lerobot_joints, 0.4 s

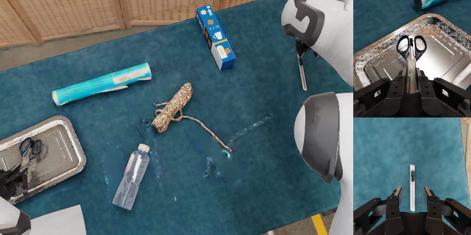R joints -2 33 -22 -105 16 136 -66, 595 -502 87, 0 -1 -100, -20 -98 1, 37. L joints -4 16 27 -148 -110 142 105, 445 384 39, 60 -28 -75, -42 -91 1, 13. Camera 169 3 995, 33 -8 -94, -23 -97 0
{"right_j1.pos": -2.4, "right_j2.pos": 33.5, "right_j3.pos": -22.0, "right_j4.pos": -105.3, "right_j5.pos": 16.2, "right_j6.pos": 135.7, "right_j7.pos": -66.2, "right_grip.pos": 44, "left_j1.pos": -4.0, "left_j2.pos": 16.4, "left_j3.pos": 27.4, "left_j4.pos": -147.6, "left_j5.pos": -110.3, "left_j6.pos": 141.9, "left_j7.pos": 104.5, "left_grip.pos": 16}

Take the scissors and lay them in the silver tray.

{"right_j1.pos": -3.8, "right_j2.pos": 34.2, "right_j3.pos": -20.6, "right_j4.pos": -104.3, "right_j5.pos": 16.3, "right_j6.pos": 135.4, "right_j7.pos": -66.5, "right_grip.pos": 44, "left_j1.pos": -3.5, "left_j2.pos": 18.7, "left_j3.pos": 27.3, "left_j4.pos": -145.9, "left_j5.pos": -111.3, "left_j6.pos": 139.9, "left_j7.pos": 106.0, "left_grip.pos": 0}
